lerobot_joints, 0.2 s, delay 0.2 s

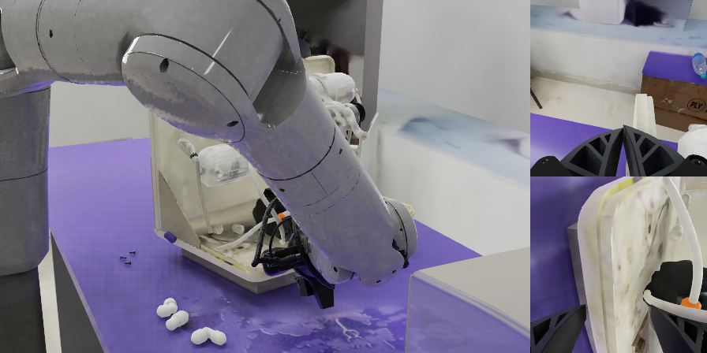R joints 9 -24 -55 -94 -53 -30 -38, 375 -164 61, 13 87 -47, -5 48 88, 48. L joints 135 59 -139 -114 -155 -14 64, 546 146 299, 80 20 -56, 24 -97 0, 10. Camera -54 -954 468, 41 86 -31, 90 -43 1
{"right_j1.pos": 9.3, "right_j2.pos": -23.6, "right_j3.pos": -55.1, "right_j4.pos": -93.6, "right_j5.pos": -52.6, "right_j6.pos": -30.3, "right_j7.pos": -37.5, "right_grip.pos": 53, "left_j1.pos": 135.1, "left_j2.pos": 59.4, "left_j3.pos": -139.0, "left_j4.pos": -113.8, "left_j5.pos": -155.1, "left_j6.pos": -13.6, "left_j7.pos": 64.2, "left_grip.pos": 12}

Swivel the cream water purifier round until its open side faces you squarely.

{"right_j1.pos": 7.9, "right_j2.pos": -24.4, "right_j3.pos": -55.4, "right_j4.pos": -93.0, "right_j5.pos": -52.8, "right_j6.pos": -29.2, "right_j7.pos": -37.7, "right_grip.pos": 69, "left_j1.pos": 135.8, "left_j2.pos": 59.2, "left_j3.pos": -138.8, "left_j4.pos": -114.4, "left_j5.pos": -154.9, "left_j6.pos": -13.8, "left_j7.pos": 63.9, "left_grip.pos": 55}
